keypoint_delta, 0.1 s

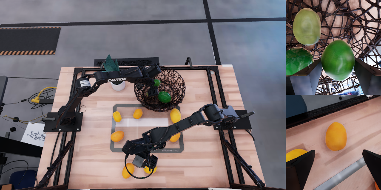R -47 917 54, -41 82 -41, -86 -19 47, 79. L 71 925 508, 44 85 29, -21 -21 95, 51. Camera 1014, -1 91 42, 100 1 0

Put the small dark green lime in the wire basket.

R500500500504501498496499502 L524530516491519459476500536
